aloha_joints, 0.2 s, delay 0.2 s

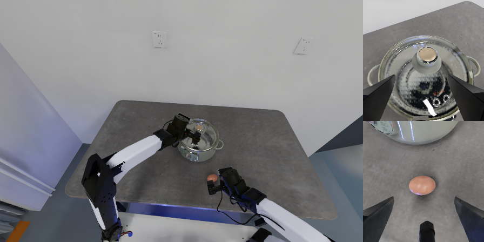R joints 38 60 30 -21 10 17, 240 -155 83, 55 23 -80, 31 -95 -5, 88. L joints -37 102 85 -18 -5 -3, 435 1 220, 69 -42 -59, -51 -86 2, 78. Camera -60 17 828, 68 5 -73, 9 -100 2
[-0.648, 1.774, 1.489, -0.310, -0.083, -0.056, 0.89, 0.660, 1.048, 0.523, -0.370, 0.169, 0.292, 1.00]

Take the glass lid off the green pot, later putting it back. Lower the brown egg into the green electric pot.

[-0.649, 1.849, 1.628, -0.414, -0.057, -0.020, 0.88, 0.674, 1.131, 0.590, -0.429, 0.181, 0.296, 1.00]
